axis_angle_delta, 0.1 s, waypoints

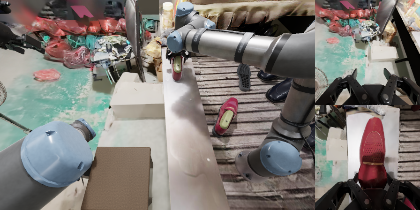R 577 -120 185, 7 0 -100, 3 -100 0, 87. L 370 524 414, 47 0 -88, -1 -100 0, 87. Camera -121 -19 752, 55 3 -83, 2 -100 -2

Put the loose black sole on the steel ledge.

right position: -0.2 0.0 0.4; rotation: 0.36 0.19 0.91 0.5; gripper: 8.8
